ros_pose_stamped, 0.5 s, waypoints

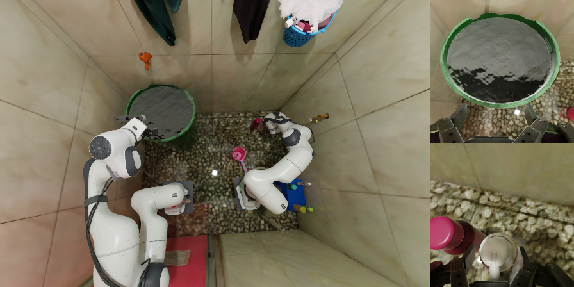R 625 -587 213, 44 11 -89, 23 -97 -1, 69. L 351 340 812, 48 1 -88, 3 -100 0, 87. Camera 69 -5 1544, 25 -3 -97, -6 -100 2
right_pose: {position: {x: 0.6245, y: -0.5867, z: 0.2134}, orientation: {x: -0.966, y: -0.109, z: -0.232, w: 0.032}}
right_gripper: {position: 0.0685}
left_pose: {position: {x: 0.3509, y: 0.3395, z: 0.8117}, orientation: {x: -0.968, y: -0.014, z: -0.249, w: 0.001}}
left_gripper: {position: 0.0874}

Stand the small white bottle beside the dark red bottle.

right_pose: {position: {x: 0.5891, y: -0.5941, z: 0.2909}, orientation: {x: -0.972, y: -0.066, z: -0.225, w: 0.019}}
right_gripper: {position: 0.0737}
